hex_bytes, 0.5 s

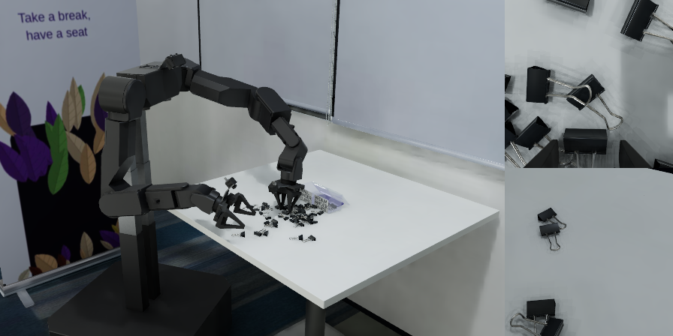R -17 733 1538, 88 34 -32, -34 0 -94, 99. L 117 779 1722, -8 99 -12, -79 1 61, 34. Camera 802, 0 34 94, 100 0 0

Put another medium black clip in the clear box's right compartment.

80080080080080080001D7F280D847800800800A91
